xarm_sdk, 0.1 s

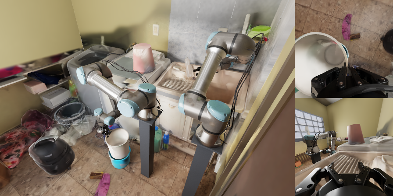R 589 51 920, -47 83 -29, 88 48 -4, 88. L -70 616 388, 5 -6 -100, -37 93 -7, 7. Camera -656 -177 1442, 71 42 -56, 51 -86 0
right.set_servo_cartesian([588.5, 51.3, 920.2, -172.9, -72.9, 111.9])
right.set_gripper_position(850)
left.set_servo_cartesian([-69.7, 615.9, 388.4, -175.7, 1.2, -158.0])
left.set_gripper_position(68)

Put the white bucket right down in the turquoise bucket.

right.set_servo_cartesian([588.5, 51.2, 920.1, -173.2, -72.9, 112.2])
left.set_servo_cartesian([-68.5, 617.5, 365.8, -175.6, 1.3, -157.8])
left.set_gripper_position(0)
